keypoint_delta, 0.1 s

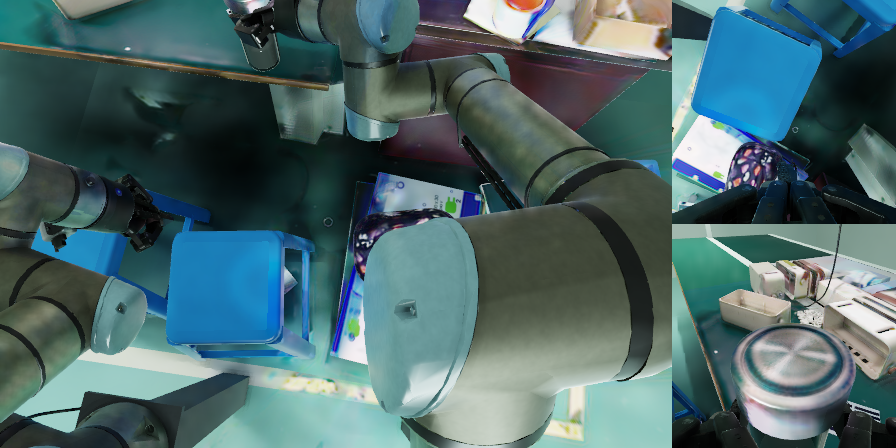R -137 603 519, -67 53 52, 61 -1 79, 66. L -290 712 185, 24 96 10, -39 0 92, 1. Camera 1530, 1 97 24, 100 -1 0

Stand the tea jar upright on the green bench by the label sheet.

R501505500525502531476503468 L499500500502499496498499505
